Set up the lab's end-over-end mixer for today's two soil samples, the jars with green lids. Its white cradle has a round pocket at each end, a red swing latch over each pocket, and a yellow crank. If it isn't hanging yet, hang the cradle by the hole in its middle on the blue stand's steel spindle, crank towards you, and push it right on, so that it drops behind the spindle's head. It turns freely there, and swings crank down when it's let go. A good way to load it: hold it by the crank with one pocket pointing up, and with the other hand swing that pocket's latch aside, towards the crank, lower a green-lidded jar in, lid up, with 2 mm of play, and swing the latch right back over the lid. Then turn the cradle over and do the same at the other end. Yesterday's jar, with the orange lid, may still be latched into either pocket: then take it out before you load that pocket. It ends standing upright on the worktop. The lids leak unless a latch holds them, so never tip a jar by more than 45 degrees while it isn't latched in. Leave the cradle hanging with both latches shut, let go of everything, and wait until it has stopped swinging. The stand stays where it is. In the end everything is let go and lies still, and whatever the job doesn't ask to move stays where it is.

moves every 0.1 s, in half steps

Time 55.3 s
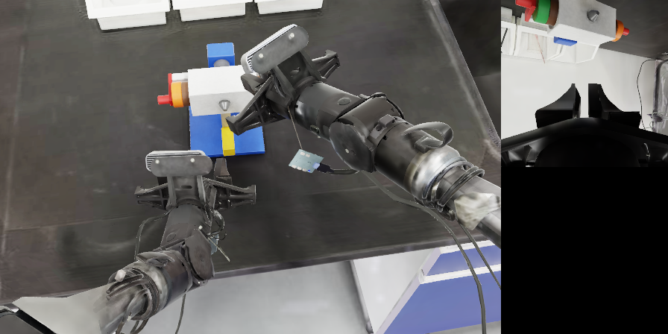C558 R501646375446544572421504439007 L483679360505543590400507502048

R496492516501504510500 L558548534520482513500
R496486516502504512500 L560546534520480513500
R498488512501504510500 L539524522515486510500
R499488510501504508500 L517502508509494505500
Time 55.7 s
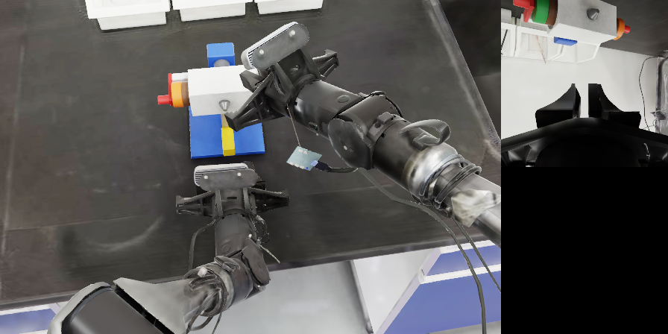C558 R501646376446543572420502440007 L493690366493535593400501492048

R499490506 L501484504508498503500
R500496502 L499476506506500501500
L499478504
L502480502
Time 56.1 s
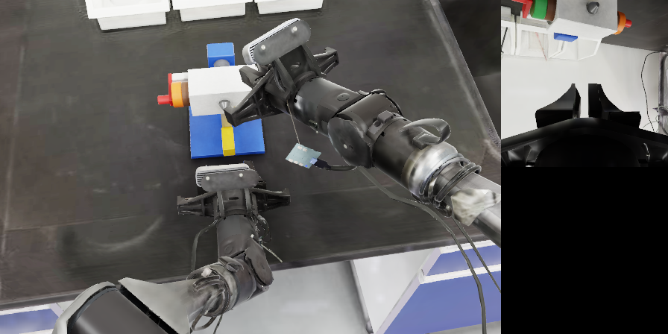C558 R501645377446541573419500441007 L493691366491534594400500491048

L502482502
L502482502
L500486502
L500490502
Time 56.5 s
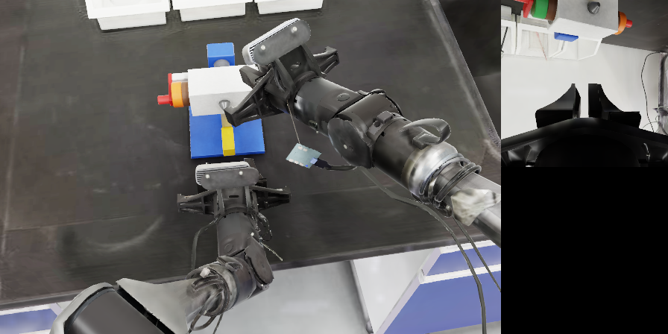C558 R501645377446541573420501441007 L493689366492533594400501491048

hold
hold
hold
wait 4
L499508520502500498500
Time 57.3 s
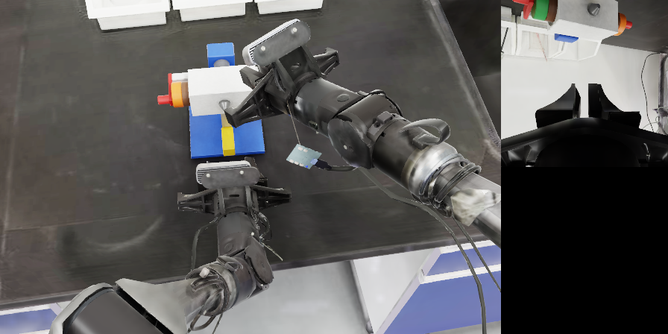C558 R501645377446542573420501441007 L494688366492532594400500492048

L499514540503500494500
L499514538503500494500
L499520536
L501522535
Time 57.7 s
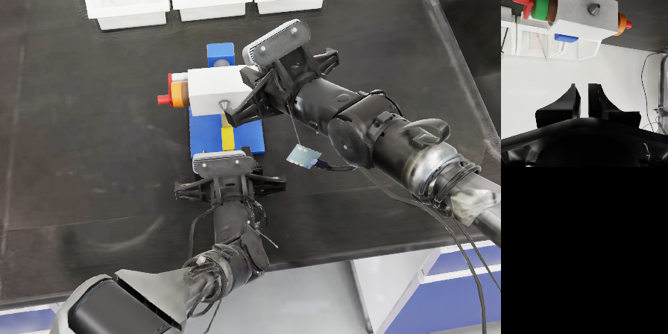C558 R501645377446542573420501441007 L492689372492530595400501491048

L507518525
L507516525
L505514525
L504512527
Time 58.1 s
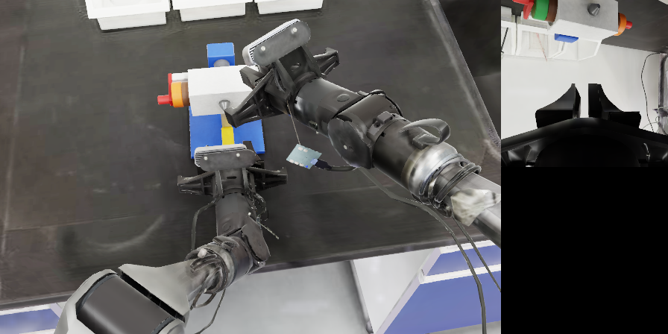C558 R501645377446542573420501441007 L493691376492530595400503491048

L503512519
L504510517
L504510517
L505510519
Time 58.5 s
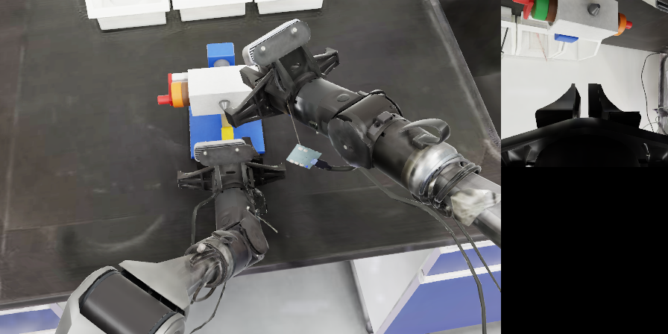C558 R501645377446542573420501441007 L492692379492530595400502491048

L505510519
L504508517
L505506511
L505504507
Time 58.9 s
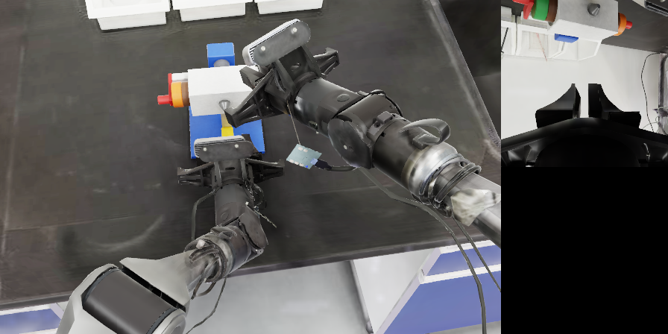C558 R501645377446542573420501441007 L492693381492530595400502491048

L505504505500502498495
L507504505500502498495
L506502503500502498495
L504502503498502498495
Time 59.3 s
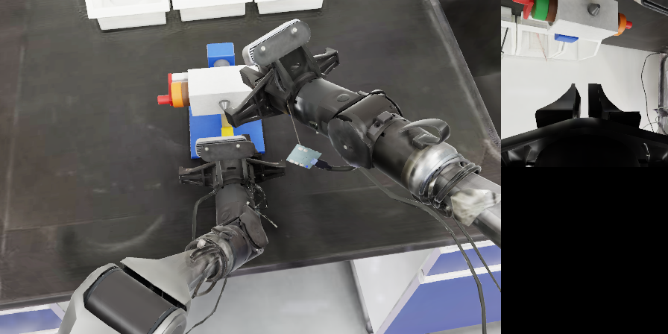C558 R501645377446542573420501441007 L493693381493531595400502492041

L502500500500500498495
L500498500500500498495
L500498500500500498495
L500498500500500498495
